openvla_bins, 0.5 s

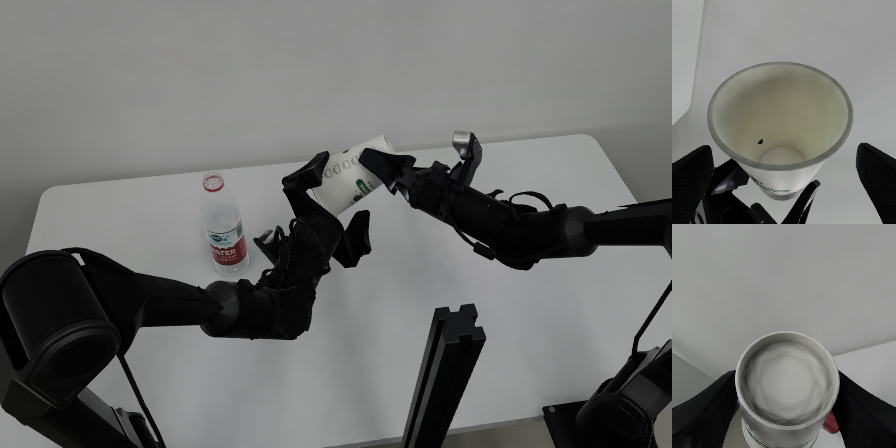R 59 -85 785, -81 -47 36, 36 10 93, 64. L 6 -47 777, 35 -69 63, -52 -71 -49, 99. Camera 834, 0 -64 -77

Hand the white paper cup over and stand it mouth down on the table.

142 125 147 134 155 125 158 118 147 109 128 128 128 255
